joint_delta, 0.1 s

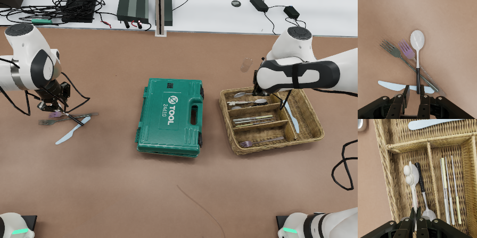R joints 18 14 -5 -129 0 145 100, 539 -374 106, 0 -1 -100, -100 -10 0, 6. L joints 110 -18 -126 -137 -27 145 -49, 443 410 109, 0 0 -100, 84 -54 0, 23. Camera -2 2 903, 45 -5 -89, 0 -100 6

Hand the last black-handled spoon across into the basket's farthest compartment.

R497539502498507544495494 L595410407533387529595501
